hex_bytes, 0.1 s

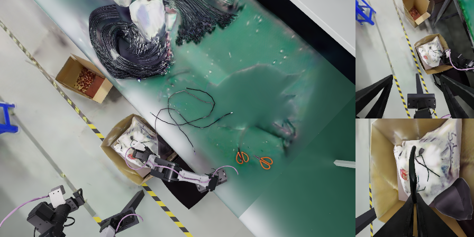R -267 1410 -60, -43 89 14, 70 22 68, 4. L -508 935 -240, -17 89 41, 92 -1 40, 90. Camera 1235, 0 99 14, 100 0 0

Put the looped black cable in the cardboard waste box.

78784A8FA800800800FFF800800800800800800000
